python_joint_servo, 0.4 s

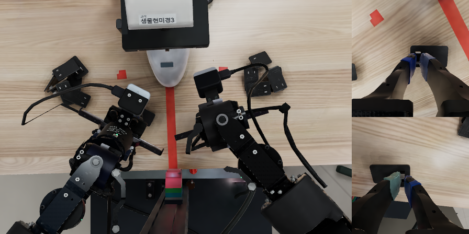R joints 3 17 -39 91 12 -24 -76, 173 -96 44, 2 -9 -100, 27 -96 9, 6. L joints 10 -21 35 96 -5 12 42, 203 77 41, 47 -16 -87, -48 -87 -9, 5. Camera 154 -29 714, 6 3 -100, -2 -100 -3
right.servo_j([0.059, 0.293, -0.674, 1.591, 0.212, -0.428, -1.331])
right.gripper.move(0.006)
left.servo_j([0.168, -0.365, 0.614, 1.672, -0.088, 0.204, 0.728])
left.gripper.move(0.005)

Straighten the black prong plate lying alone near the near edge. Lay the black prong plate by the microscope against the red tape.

right.servo_j([0.059, 0.313, -0.674, 1.670, 0.201, -0.439, -1.394])
right.gripper.move(0.002)
left.servo_j([0.184, -0.388, 0.602, 1.761, -0.093, 0.205, 0.780])
left.gripper.move(0.001)
